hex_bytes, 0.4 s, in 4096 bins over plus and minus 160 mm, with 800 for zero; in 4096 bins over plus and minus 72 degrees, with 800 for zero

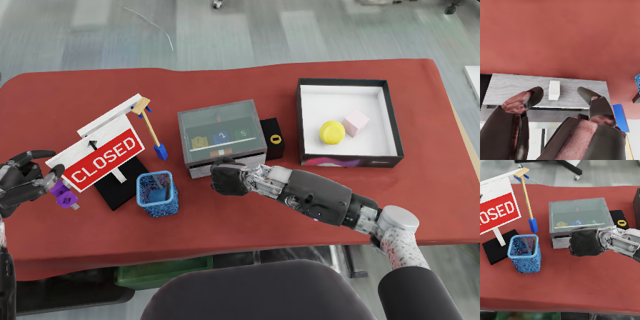R -34 722 330, -24 77 60, -93 0 -37, 47, tips 19 4 142, 22 75 146, 4 36 88, -12 31 84, -31 31 83. L -355 524 272, 76 0 65, -65 8 76, 28, tips 14 18 140, 13 70 146, 15 37 84, 30 31 80, 47 27 75. Camera 766, -1 89 46, 100 1 0

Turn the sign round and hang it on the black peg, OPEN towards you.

8008008008008008009DC8008008008008008008008008008008008008008008007FE8017F97FF7FC802FFF8008657ED7F877F7DA800800800800800800800800800
